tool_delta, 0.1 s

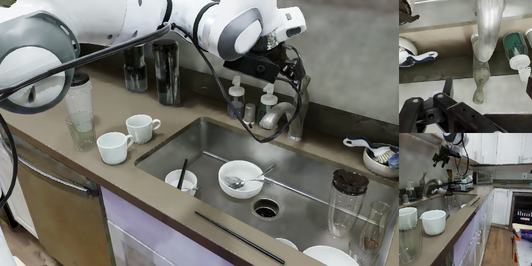R 218 346 811, 40 82 42, -72 0 69, 88. Camera 623, 0 53 85, 100 0 0

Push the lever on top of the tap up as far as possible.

R504501500500500500500
